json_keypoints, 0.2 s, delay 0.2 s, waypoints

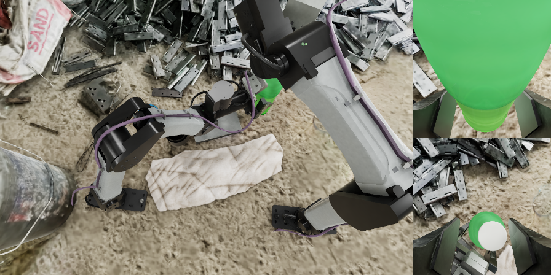R 395 -149 294, 76 -38 -52, -43 -90 2, 66. L 382 -152 113, 51 -86 -8, -86 -51 -1, 72. Camera 38 -16 718, 28 6 -96, 11 -99 -3
{"right": {"points": [303.3, -103.1, 356.7, 413.7, -110.2, 293.4, 376.4, -187.6, 295.6]}, "left": {"points": [320.8, -48.8, 122.4, 342.0, -175.2, 112.6, 421.3, -128.4, 113.4]}}

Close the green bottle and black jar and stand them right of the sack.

{"right": {"points": [289.9, -136.0, 373.0, 398.4, -109.4, 311.5, 385.4, -194.5, 312.1]}, "left": {"points": [320.9, -48.1, 122.1, 348.5, -170.9, 112.6, 415.5, -131.0, 112.2]}}
